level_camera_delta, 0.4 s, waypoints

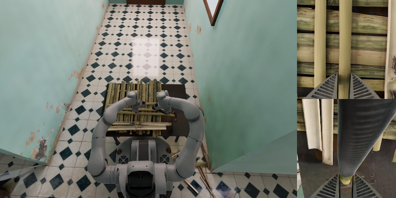R 184 1257 677, 26 96 8, -5 -7 100, 24. L -109 1356 735, 6 100 5, -3 5 -100, 21. Camera 1408, 0 83 55, 100 0 0

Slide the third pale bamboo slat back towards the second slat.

R500500500500500500481 L501505495500492500490
